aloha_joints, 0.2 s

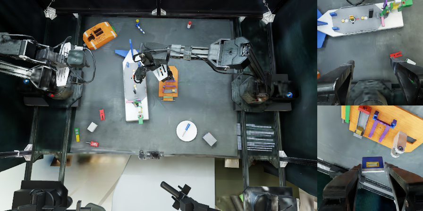R joints -10 38 -24 5 105 -30, 54 -63 103, -15 -49 -86, 90 28 -32, 37. L joints -5 -49 40 2 70 -5, -4 267 256, -1 -48 -88, -100 0 1, 60. Camera -248 -16 963, 18 0 -98, 3 -100 0
[-0.085, -0.855, 0.695, 0.041, 1.228, -0.092, 0.93, -0.177, 0.657, -0.415, 0.082, 1.841, -0.530, 0.57]

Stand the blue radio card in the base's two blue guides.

[-0.085, -0.855, 0.695, 0.041, 1.228, -0.092, 0.94, -0.118, 0.685, -0.501, 0.015, 1.802, -0.219, 0.00]
